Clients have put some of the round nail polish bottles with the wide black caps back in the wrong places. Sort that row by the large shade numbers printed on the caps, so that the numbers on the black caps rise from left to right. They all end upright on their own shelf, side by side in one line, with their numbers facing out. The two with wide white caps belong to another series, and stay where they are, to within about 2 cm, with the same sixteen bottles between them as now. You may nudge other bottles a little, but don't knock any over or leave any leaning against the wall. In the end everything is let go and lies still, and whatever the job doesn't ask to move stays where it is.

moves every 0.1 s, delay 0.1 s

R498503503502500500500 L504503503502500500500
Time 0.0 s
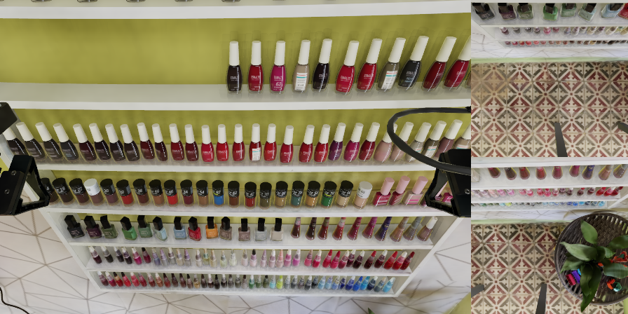C539 R574564306501588548600500498098 L426566310501589546600500498098

R496507505503500500500 L508507505504500500500
R491517511508500500500 L518514511509500500500
R485522514512500500500 L527517514514499500500
R480529517516501501500 L536523517517498499500
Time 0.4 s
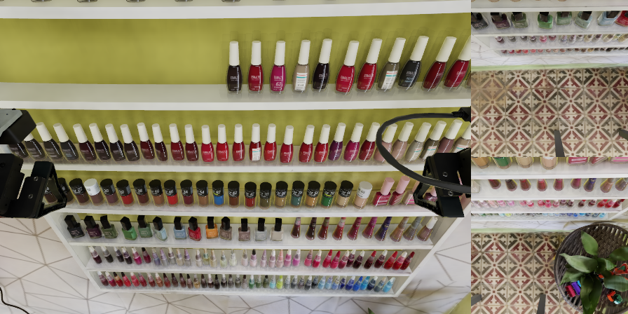C539 R572569312501583556600499500098 L431572316502585553600500495098

R478535519517502502500 L539529519518496499500
R478540519516503502460 L539534520518495499460
R479542519516504502460 L537535520518494499460
R480542520516504502460 L535535521519493499460
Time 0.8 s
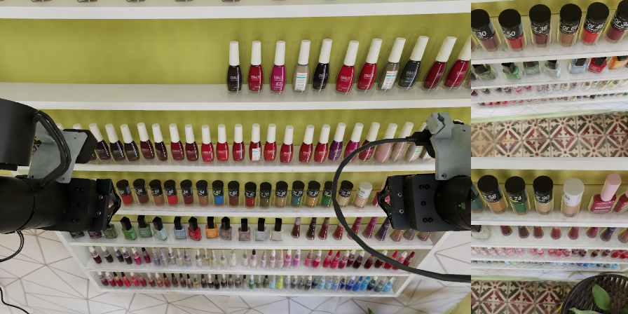C539 R564581322500567574600498502059 L448585325506570571600500491059

R481542520516505502472 L534534522519493499473
R482542520516505502484 L532535522518493499486
R483543520516504502500 L532539523517493500500
R484549521514504502500 L532543523516493501500
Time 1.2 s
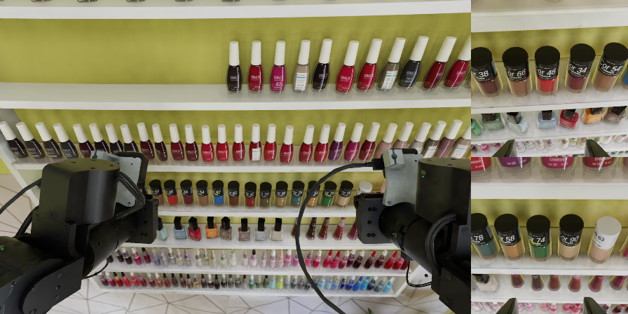C539 R556591332500544590600499501032 L464595334508548587600498492033

R483553521512504501500 L532544523516494502500
R483554520511504501500 L532544523516494503500
R483554520511504500500 L532545523515494504500
R486551518508504500500 L529543520511495505500
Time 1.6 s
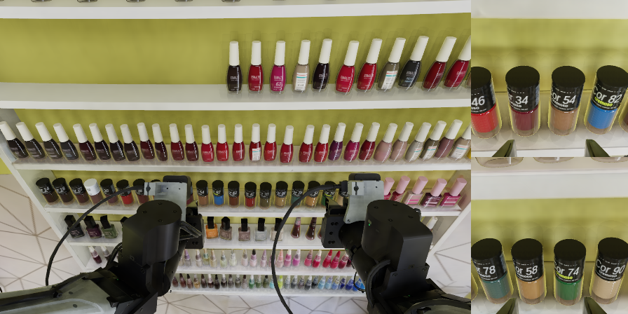C539 R549605343500522598600500500032 L479608344508526596600496493033

R488548516504503500500 L526538519509495505500
R492535511502503499500 L521518519507496504500
R494520509 L517503518506497502500
R495503508502502500500 L509492512506497500500
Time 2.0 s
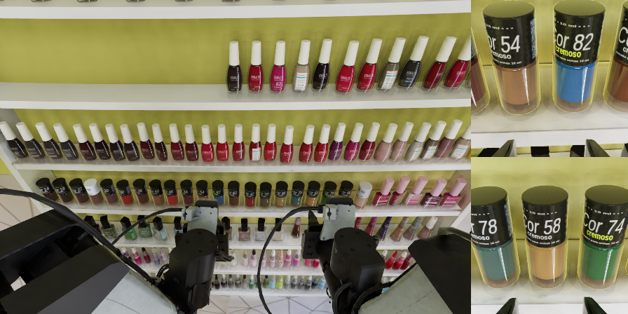C539 R546620346502520598600499499032 L486622347504522597600501495033

R497495507503501501500 L506489509505498499500
R498494505503501501500 L505491506504499500500
R498495505 L505491507503499500500
R498496504 L505491506503499500500
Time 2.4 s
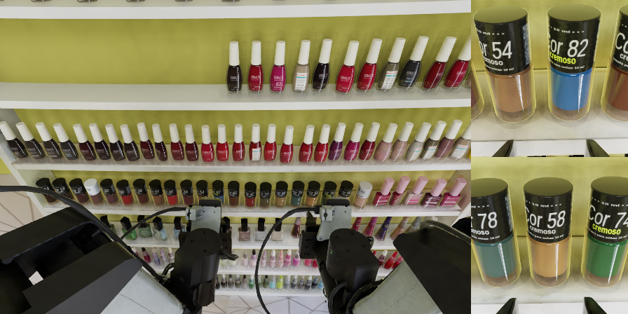C539 R546620347502519598600499498032 L486622348503520598600501496033

R497495504 L505492506503499500500
R498496503 L504495504
R498498502 L502497503
L501497502
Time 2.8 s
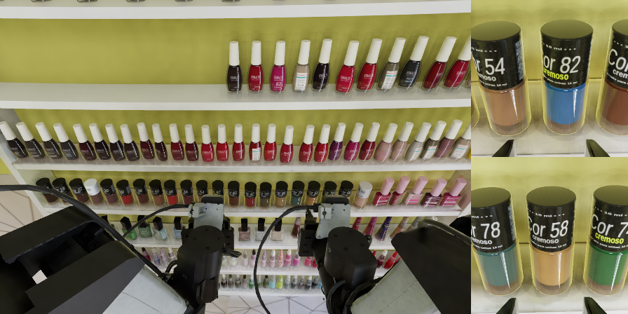C539 R545619348503517598600499497032 L487620349503519598600501497033

L501498501
hold
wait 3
R501501503
R502502506 L502500500
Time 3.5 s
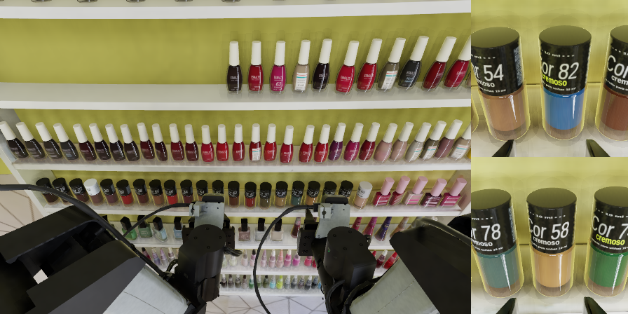C539 R545619348503517598600500497032 L488620350502518598600501497033

R503504513 L504500503
R505506518 L506501505
R504506517 L505503511
R506506513 L503505515
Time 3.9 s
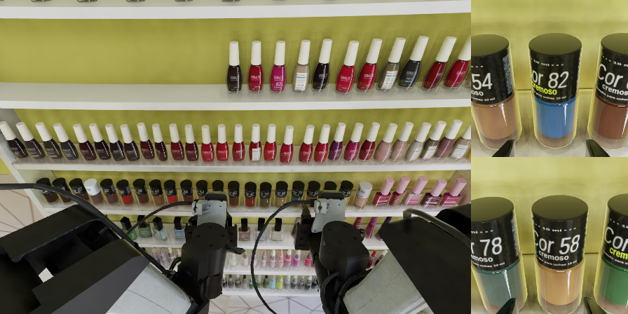C539 R544620353503516599600500497032 L490619351503517599600500497033

R506505507 L500506514
R506504503 L500505511
R506505501 L497504507
R506504501 L496504505
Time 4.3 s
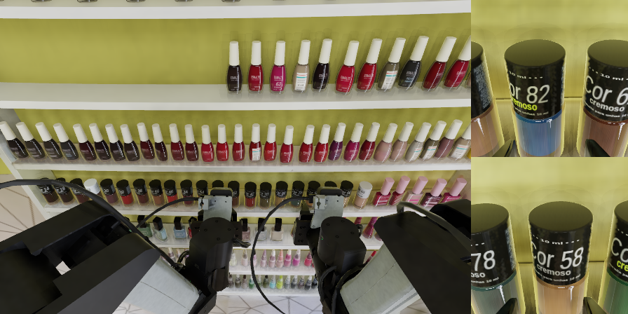C539 R544620354503516599600500497032 L491620355502516599600500498033

R506504501 L496504503
R506504501 L497504503
R505503503 L497504503
R502502505 L497503503
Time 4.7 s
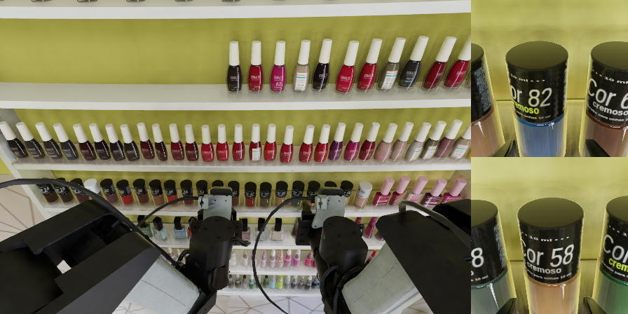C539 R546621355503517599600500497032 L491620355502517599600501498033

R500501512 L497503505
R500500516 L499502506
R501500515 L500501512
R501500511 L501501516
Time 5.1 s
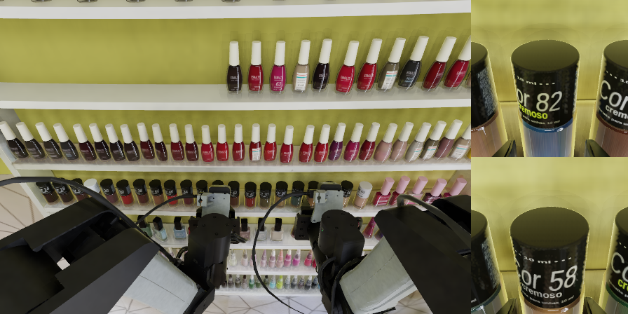C539 R546621359503517598600500497032 L490621357502518598600501498033

R501501506500499499488 L501500515
R500501502500499499488 L501500511
R500500500500500499492 L501500506500501500488
R500499500499500499492 L501501503500501500488
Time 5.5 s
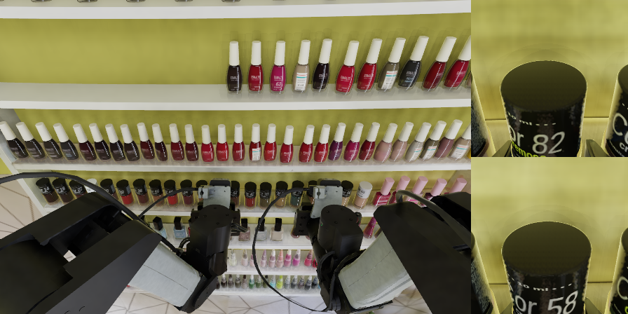C539 R546621361503517599600501497028 L491620361502517598600501498028

R500491499499500499492 L500500501500501500493
R500483498 L500499500500501500493
R500479491 L501491499500500500493
R500476486 L501483498
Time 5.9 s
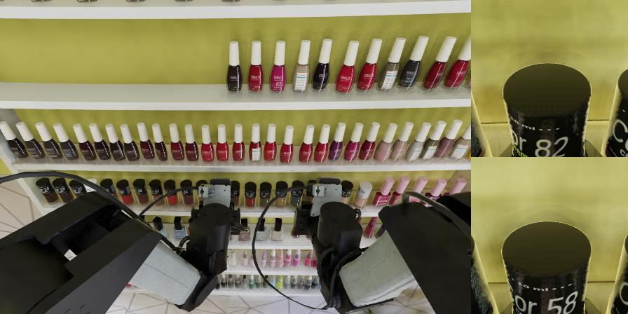C539 R546621361503521598600500497028 L491620362503518598600501497028

R499478475504500500490 L501479492
R498482468503500500490 L500476486
R502487465 L500476475
R505487466503500500490 L499479466502500498490
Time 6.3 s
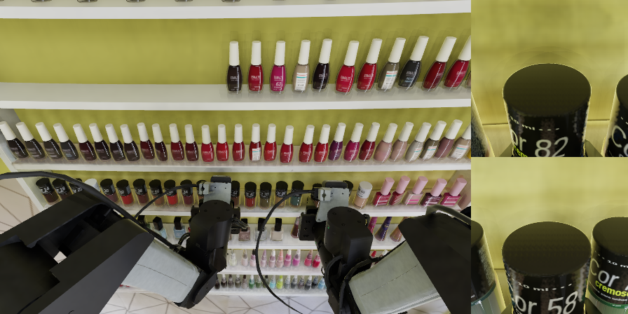C539 R547618353503521598600500497028 L490619360503520598600503497028

R521486474504500500490 L504483463
R536488480503500500490 L506485465503499497504
R557490487503500499490 L520486472503498497500
R568490490503498499490 L532487478503497497490
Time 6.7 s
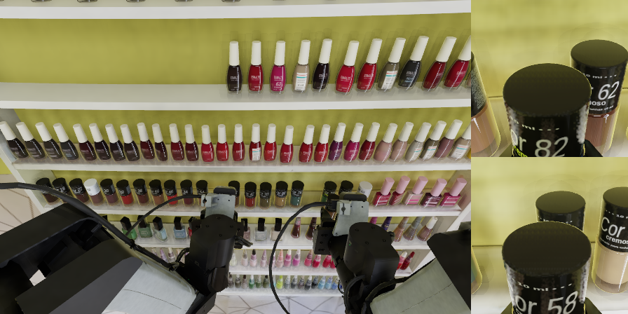C539 R560618346506520598600501493028 L495618350505521598600504494028

R569491492503495499490 L552487486503496496490
R565492492503493499490 L566485495504495495490
R550492495503491498490 L573493497503495496504
R540493499503490498490 L572498495502495497500
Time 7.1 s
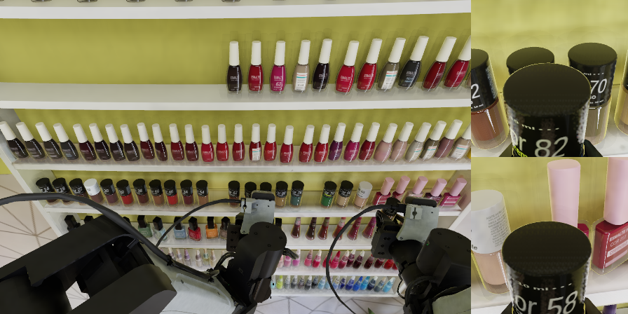C539 R589617343511519598599502488028 L518616347507520598600505492028

R521496501502490498490 L567498496503494496490
R509497501501491498490 L563495497503494495490
R498497501501493498490 L548494497503494495490
R496496501501495498490 L535494497503494496504
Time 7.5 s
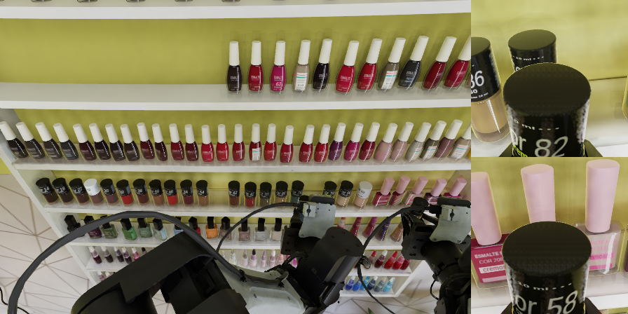C539 R596617343505518598600502494028 L542618346507519598600505492028

R497497501501497498490 L516494497502495496500
R499497501 L504495498502495497490
R500497501 L499496498501496497490
R500497501 L499496498501497498504
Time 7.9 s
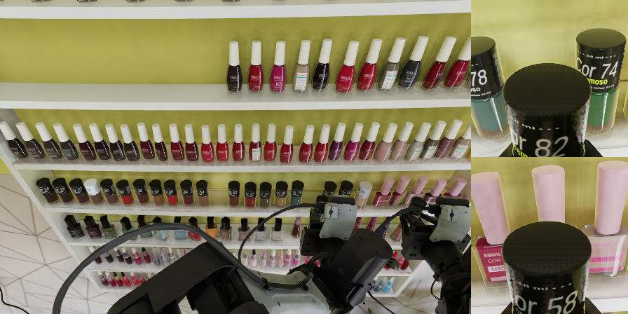C539 R595617344503518598600502497028 L546617346505518598600504494027

R500497501 L499497497501497498500
R500498500 L499497497501497498490
L500497498501498498490
L501498498501499498504
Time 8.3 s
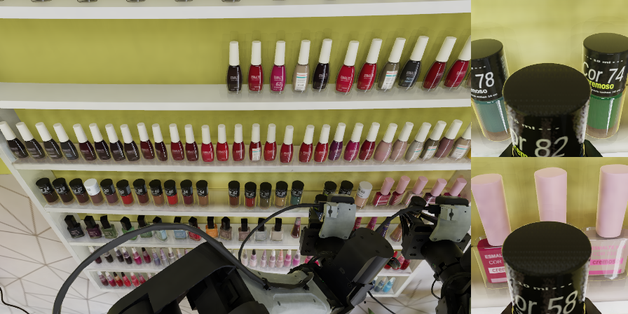C539 R595616344503518598600501497028 L545617346503518598600503497028

L502499498
L501500499500500500490
hold
hold
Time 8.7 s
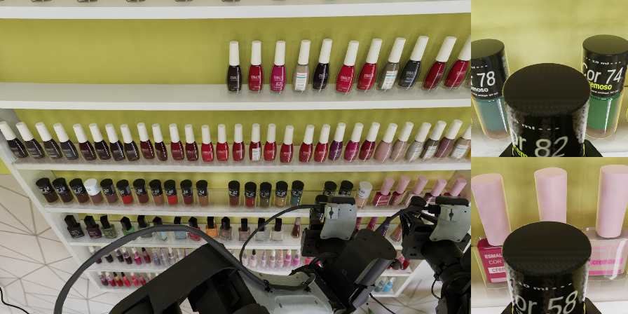C539 R595616344503518598600501497028 L546617346502517598600502497028

L500500500500500500504
hold
L499500503500500500490
L499500507
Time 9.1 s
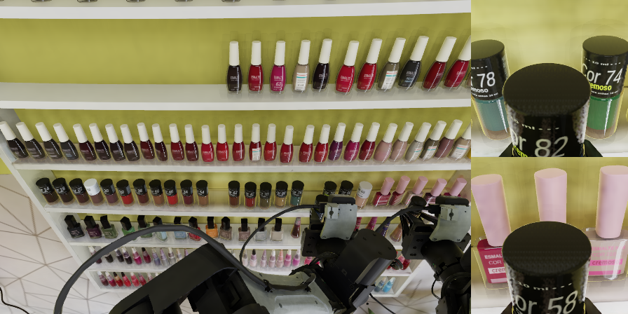C539 R595616344503518598600501497028 L546616346502517598600502497028

L498500515
L498500521500501500504
L497501522
L496502521499501502490
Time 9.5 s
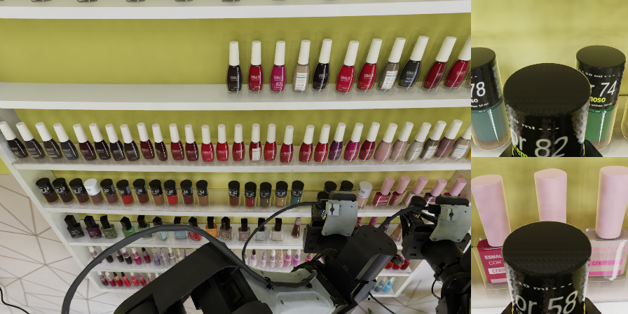C539 R595616344503518598600501497028 L546616349502517599600500498028

L498502514
L500502507499502502490
L500502504499502502504
L500503504499502502500
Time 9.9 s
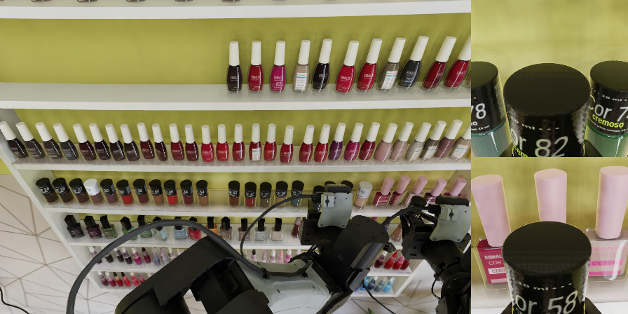C539 R595616344503518598600501497028 L546616352502517599600500498028

L500503504499502502490
L500503504
L499502506
L498501509500501501504
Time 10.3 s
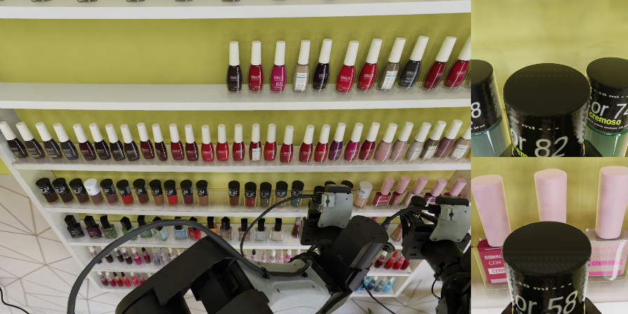C539 R595616344503518598600501497028 L546616352503517598600501497028

L499503514
L500506518500500501490
L500509516
L499510512
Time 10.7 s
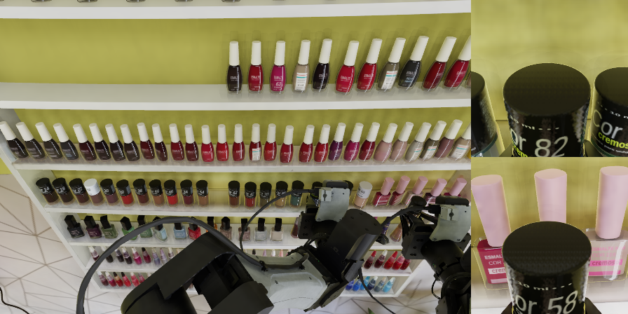C539 R595616344503518598600501497028 L546618357503517598600501497028

L500508506500501500504
L501505502
L502501501500501499490
hold
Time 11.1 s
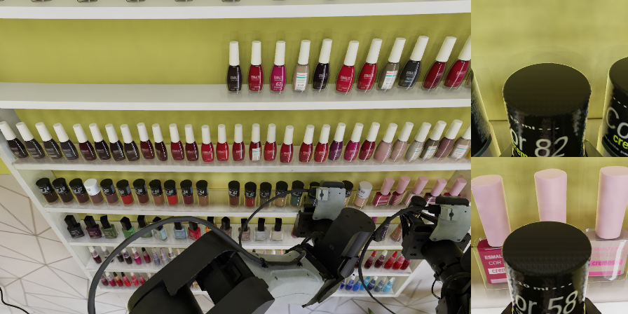C539 R595616344503518598600501497028 L546620359503517598600502497028

L500501501500500500514
L500501500500500500506
hold
L499502500
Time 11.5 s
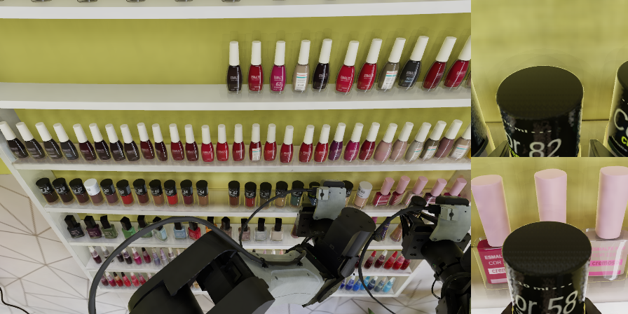C539 R595616344503518598600501497028 L546620359503517598600502496034

hold
L499502500
L499502500
L500500499
L501498497
L501494489
L501491482
R498500500 L499491472
R497500500 L497488464
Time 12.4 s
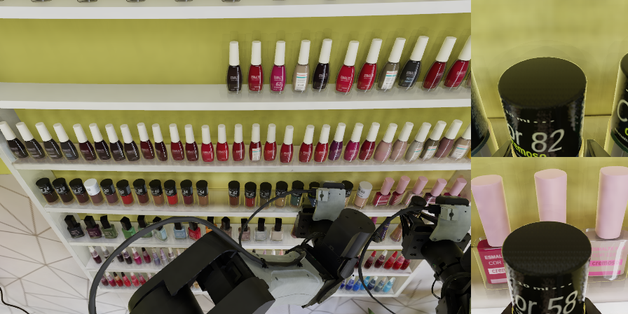C539 R595616344503518598600501497028 L545623357503519598600504496034

R483500501 L489478464502499497500
R468500501 L479477469502499496500
R445502501 L456476480502498496500
R431502501 L439475489502498496500
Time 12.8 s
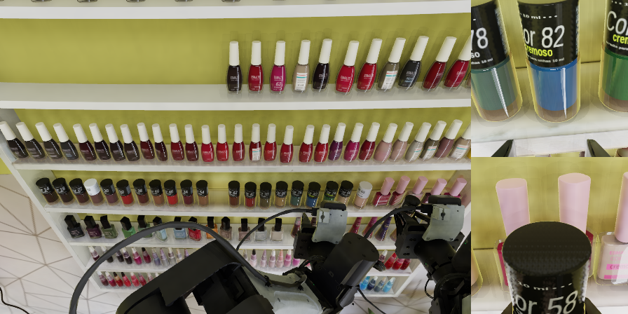C539 R586615344501516599600499499028 L541624346505519598600505494034

R425503501499502502490 L424477496502498496500
R427503500499505502490 L418480500502499497500
R430503500499507502490 L418485499
R432503500499509502490 L421488497
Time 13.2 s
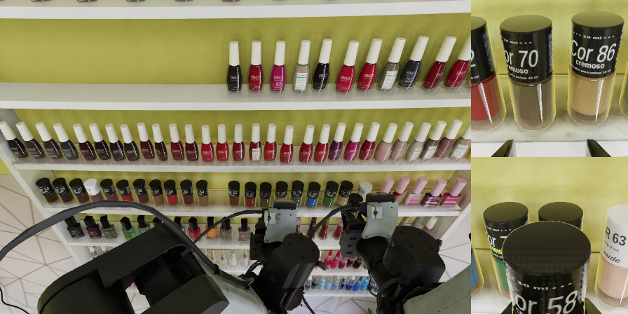C539 R556616346494517598600498506028 L512621347500517599600501500034

R434502501499510502490 L424490496500504501500
R434502504500510502490 L425490496500504501500
R433503505500510502490 L426490495500505500500
R433509504498510501490 L428491495500505500500
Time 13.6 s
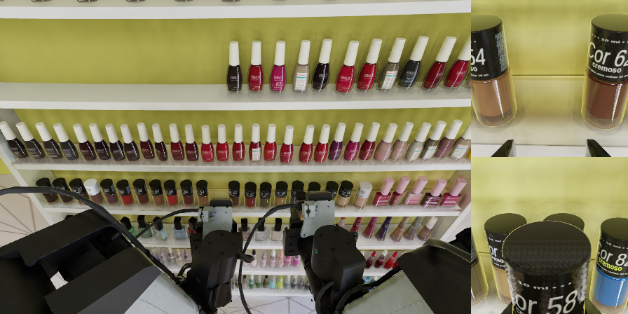C539 R529614346495515599600499505028 L483621348497518598600501502034

R431510503498509501490 L429491495500506500500
R430508504499509501490 L431492494501507500500
R435508503499508501490 L433492494501508500500
R441508501500507501490 L436493493501509500500
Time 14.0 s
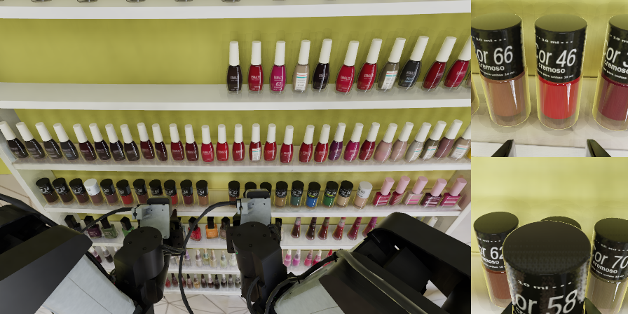C539 R502614348497517599600498503028 L454621349495519598600501505034

R459508500500507501490 L450492493501510500500
R473510500499506500490 L463491493502510500500
R487511499499505500490 L485490493502510500500
R494511499499504500490 L497490493502509500500
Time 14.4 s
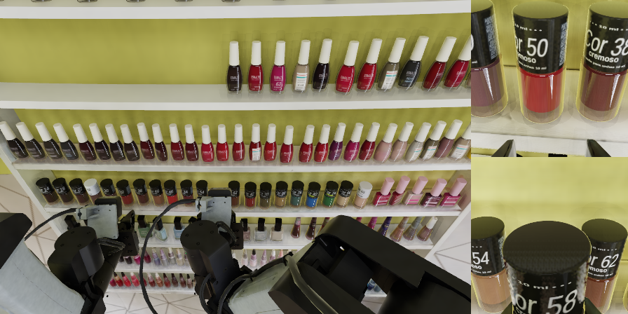C539 R492614349501516599600499500028 L434621349496520598600500504034

R496512498 L506491493502508500500
R494512497 L506490493502505500500
R493512497 L505491493502503500500
R493513498 L504491493502502500500
